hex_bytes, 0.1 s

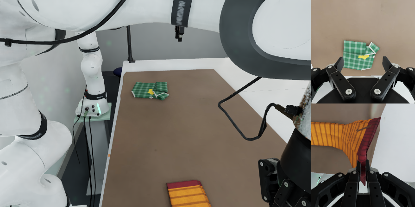R 171 294 151, -7 100 -2, 21 0 -98, 12. L 135 253 1225, -4 100 -1, 8 -1 -100, 88. Camera 595, 0 49 87, 100 0 0

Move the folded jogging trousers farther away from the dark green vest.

7E47927FF7B380F816FF4800800800800800800000
